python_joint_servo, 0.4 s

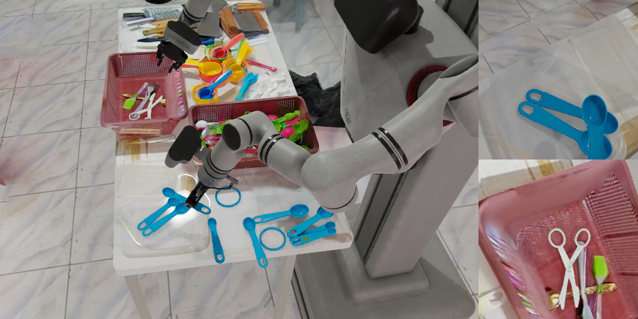R joints 34 64 -120 -81 -125 -63 147, 462 -425 158, 43 -18 -88, 79 -40 47, 31. L joints -60 -100 134 70 128 58 -209, 440 31 84, 34 -24 -91, -55 -83 1, 15. Camera 446 683 963, -12 -65 -75, -98 18 1
right.servo_j([0.598, 1.121, -2.094, -1.407, -2.174, -1.108, 2.567])
right.gripper.move(0.031)
left.servo_j([-1.053, -1.750, 2.331, 1.221, 2.236, 1.015, -3.643])
left.gripper.move(0.015)

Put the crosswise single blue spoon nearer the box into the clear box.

right.gripper.move(0.030)
left.servo_j([-1.136, -1.859, 2.307, 1.133, 2.414, 1.094, -3.999])
left.gripper.move(0.000)
